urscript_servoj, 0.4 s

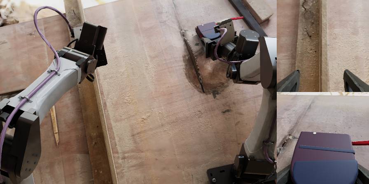R joints -16 124 47 50 -26 -11, 483 -360 25, 89 21 -41, 21 -98 -3, 67. L joints -33 115 85 -28 -20 -28, 450 81 110, 61 2 -79, 3 -100 0, 55. Camera -33 20 895, 38 -8 -92, -21 -98 0
servoj([-0.2750, 2.1713, 0.8189, 0.8760, -0.4581, -0.1894]) # right
rq_move(64) # right
servoj([-0.5700, 2.0040, 1.4863, -0.4891, -0.3536, -0.4904]) # left
rq_move(99) # left

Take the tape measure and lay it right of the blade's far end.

servoj([-0.2790, 2.2270, 0.8360, 0.9154, -0.5091, -0.1946]) # right
rq_move(178) # right
rq_move(102) # left
